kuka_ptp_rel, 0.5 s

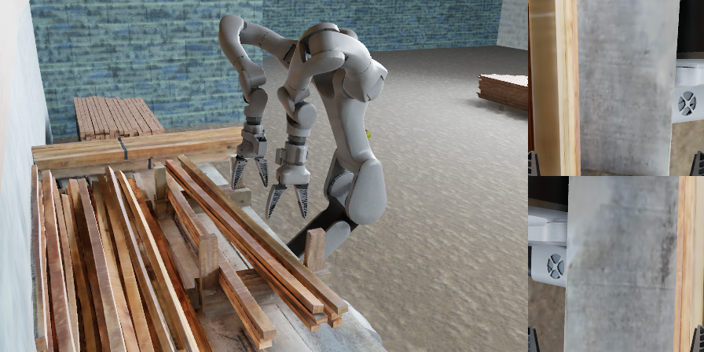R joints 57 -50 -141 -156 92 -61 -14, 104 -183 161, 7 -1 -100, 100 5 7, 119. L joints -60 40 138 -156 -114 52 31, 102 154 180, 13 1 -99, -99 -5 -13, 119. Base. Camera 756 1647 908, -34 -88 -34, -93 36 0

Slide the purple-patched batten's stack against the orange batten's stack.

R: PTP_REL {A1 -4.60, A2 -1.08, A3 -8.92, A4 0.16, A5 -9.19, A6 2.62, A7 -5.30}
R: GRIP(120.0)
L: PTP_REL {A1 12.30, A2 -5.53, A3 4.46, A4 2.40, A5 4.07, A6 -6.52, A7 9.23}
L: GRIP(119.9)
